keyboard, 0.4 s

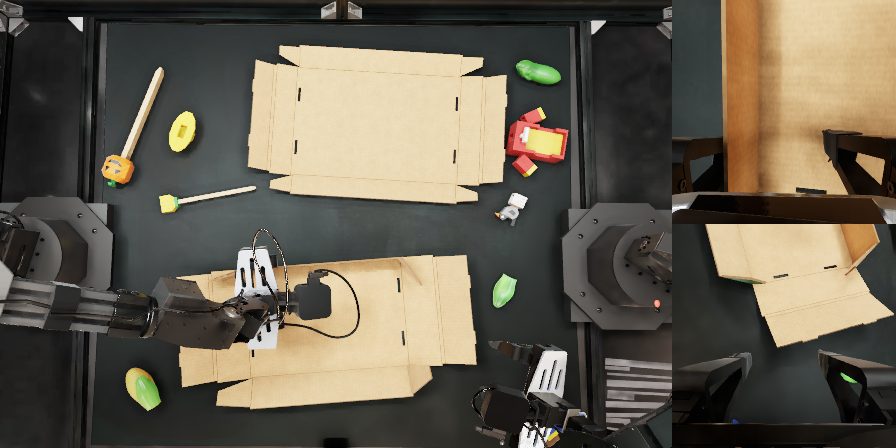R 238 773 -164, -43 87 25, 20 -17 96, 67. L -105 830 -38, 19 96 19, 9 17 -98, 56. Camera 847, 0 100 7, 100 0 0

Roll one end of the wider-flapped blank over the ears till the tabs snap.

R> d9 f2 w5 q6 l4 L> f1 w1 x1
